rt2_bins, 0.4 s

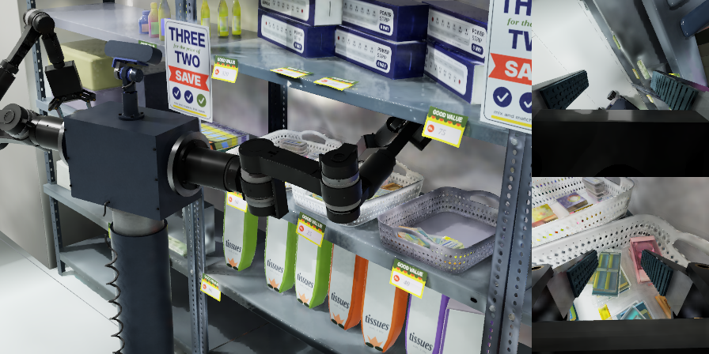R 539 -426 77, 51 55 -66, 72 -69 -2, 60. L 349 497 125, 29 1 -96, 63 -76 19, 84. Base. Camera -1366 -1257 869, 80 48 -37, 51 -86 0

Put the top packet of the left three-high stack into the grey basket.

0 99 145 123 118 133 107 10 128 128 128 128 128 128 0 128 128 127
